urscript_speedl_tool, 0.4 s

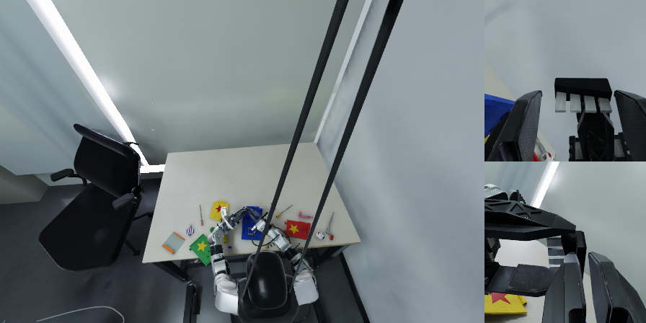R 21 913 445, -70 -31 64, 70 -45 56, 5. L -5 917 452, 77 -38 51, 3 -78 -62, 49. Camera 1094, -1 76 65, 100 2 0

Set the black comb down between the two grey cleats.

speedl(in_tool([-0.001, 0.000, 0.000, 0.00, 0.00, 0.00]), a=5) # right
rq_move(255) # right
speedl(in_tool([-0.002, -0.001, -0.001, -0.01, 0.00, 0.01]), a=5) # left
rq_move(192) # left
